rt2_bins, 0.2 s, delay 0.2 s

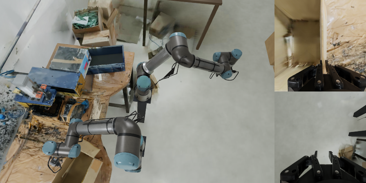R -667 -478 101, 0 0 -100, 98 20 0, 45. L 453 392 137, -1 0 -100, 96 -26 -1, 13. Camera -52 473 1449, 7 -45 -89, -99 -15 0

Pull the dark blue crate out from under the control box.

0 128 128 128 128 128 128 124 128 128 128 128 128 128 255
